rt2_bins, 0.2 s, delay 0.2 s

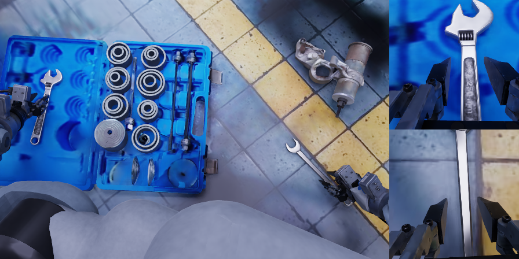R 353 -268 33, 21 45 -86, 91 -42 0, 36. L 245 640 68, 62 16 -77, 24 -97 -1, 37. Camera 94 58 1203, 20 9 -98, 39 -92 0

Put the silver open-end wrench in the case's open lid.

0 128 128 124 128 127 128 184 128 128 139 128 128 128 160
